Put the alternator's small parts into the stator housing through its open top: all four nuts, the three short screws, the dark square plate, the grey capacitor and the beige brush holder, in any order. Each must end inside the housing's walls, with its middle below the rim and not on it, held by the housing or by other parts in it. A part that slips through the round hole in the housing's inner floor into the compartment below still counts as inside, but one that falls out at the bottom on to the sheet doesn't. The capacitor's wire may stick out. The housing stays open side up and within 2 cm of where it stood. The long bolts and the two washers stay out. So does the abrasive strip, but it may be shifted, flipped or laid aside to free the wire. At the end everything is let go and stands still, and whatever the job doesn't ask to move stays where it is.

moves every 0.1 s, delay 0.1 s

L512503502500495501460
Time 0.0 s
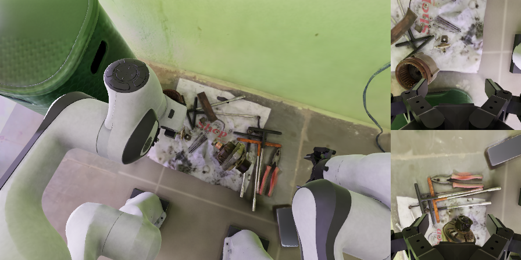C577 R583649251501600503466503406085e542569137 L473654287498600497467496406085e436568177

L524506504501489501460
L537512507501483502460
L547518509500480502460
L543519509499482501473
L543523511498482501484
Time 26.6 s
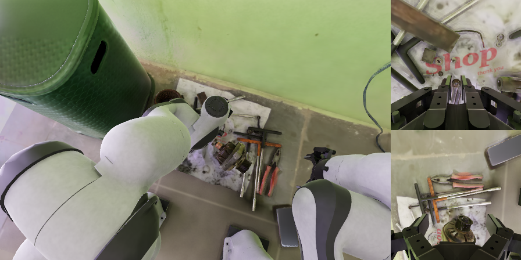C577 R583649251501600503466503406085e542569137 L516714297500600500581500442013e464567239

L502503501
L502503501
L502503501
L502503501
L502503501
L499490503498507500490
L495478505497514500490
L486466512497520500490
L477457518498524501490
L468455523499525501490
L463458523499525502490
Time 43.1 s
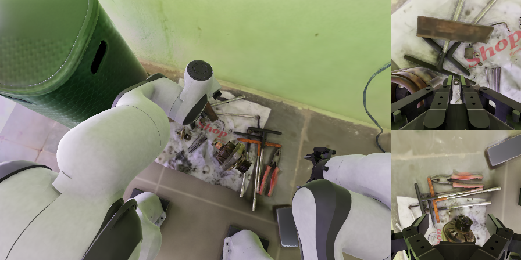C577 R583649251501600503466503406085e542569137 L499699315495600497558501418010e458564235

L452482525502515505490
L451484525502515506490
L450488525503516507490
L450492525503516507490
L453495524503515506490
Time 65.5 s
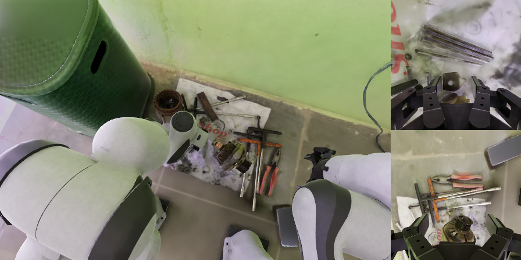C577 R583649251501600503466503406085e542569137 L491727289499600500454500411044e462568242

L502505501
L502503501
L501502501
L501501501
L501501501
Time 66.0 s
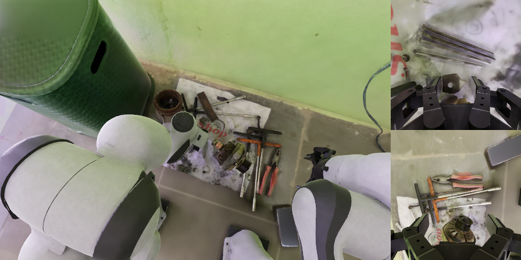C577 R583649251501600503466503406085e542569137 L491728289499600500455500411044e463569244

L501501501
L501501501
L501501501
L501501501
L501501501
L501501501
L501501501
L501501501
L501501501
L501501501
L501501501
hold
L501500501
L501500501500500500460
L501500501500500500460
L501499501500500500460
L500499500499500500464
L500499500499500500464
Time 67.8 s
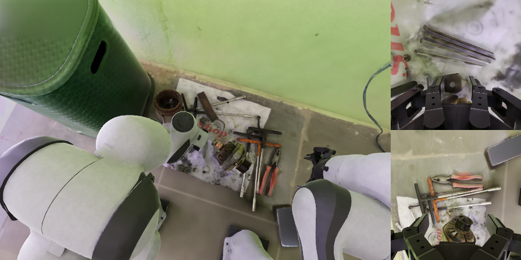C577 R583649251501600503466503406085e542569137 L491728289499600500454500411036e463569243

L500499500499500500464
hold
hold
hold
hold
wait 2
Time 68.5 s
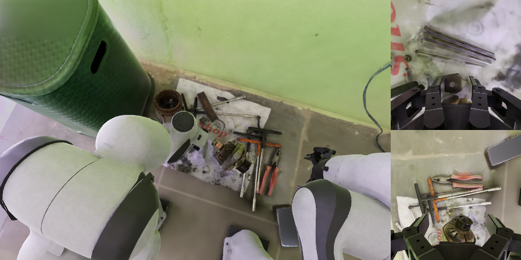C577 R583649251501600503466503406085e542569137 L492728289499600500454500411036e463569243

hold
hold
L500494499
L500490499
L500479500
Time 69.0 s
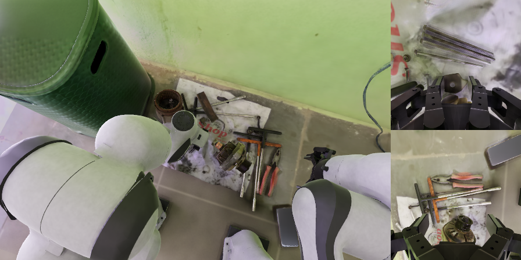C577 R583649251501600503466503406085e542569137 L492728289499600499455499411036e462568243

L499469500
L498460501
L497456500
L496464499
L495475497
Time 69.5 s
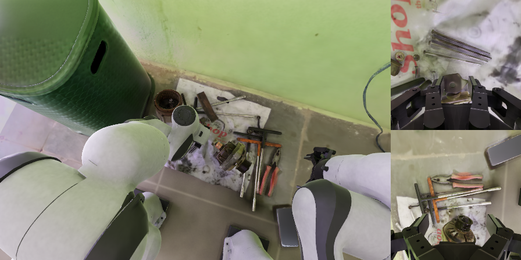C577 R583649251501600503466503406085e542569137 L493720290499600497455497411036e460565237

L494486494
L493493492
L493496492
L494495494
L497494498
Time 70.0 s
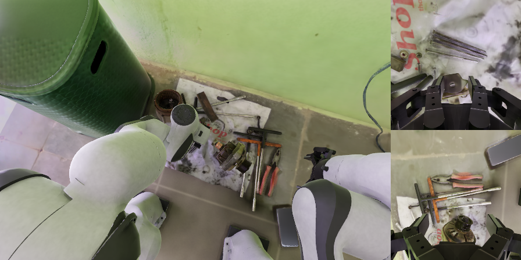C577 R583649251501600503466503406085e542569137 L492716289499600498454498411036e458563231

L499495500
L500497502
hold
hold
L501502501
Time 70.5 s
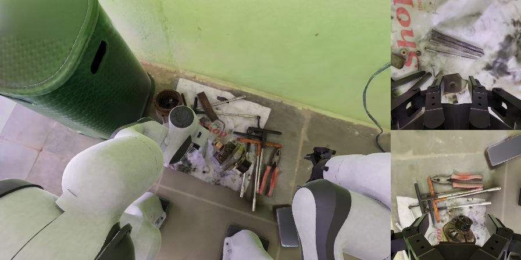C577 R583649251501600503466503406085e542569137 L491714289499600499454499411036e457562228

L501502501
L501502501
L501502501
L501502501
L501502501
L501502501
L501502501
L499490504500504500490
L497477507499509501490
L490462521498515502490
L483448532498519503490
L475443546498522503490
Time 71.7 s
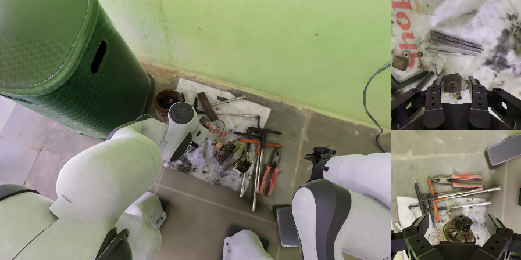C577 R583649251501600503466503406085e542569137 L490711291498600498445498417036e456562226

L469445553498524503490
L469457551498522504490
L470469546498520504490
L471478543498518506490
L478487529498513506490
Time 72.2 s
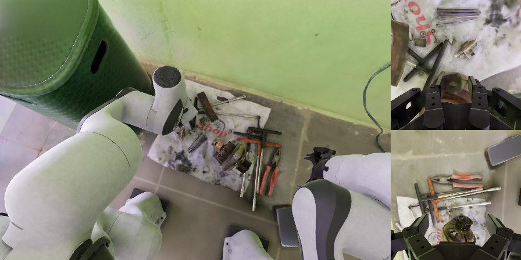C577 R583649251501600503466503406085e542569137 L482694310498600498424498435036e452561222

L478495532498513506490
L477500536497515507490
L473502542497516507490
L473513542497517507490
L475523537497516507490
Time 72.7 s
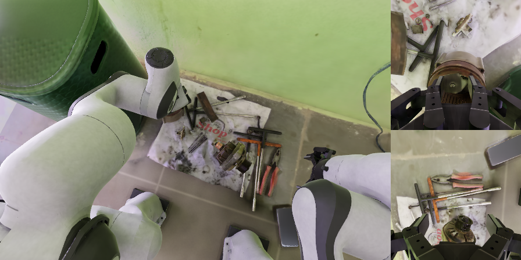C577 R583649251501600503466503406085e542569137 L476691321496600499413496450036e452562227

L480525527497513507490
L487527519498509506490
L491525514500506506490
L493522511501504505490
L493518509501503505490
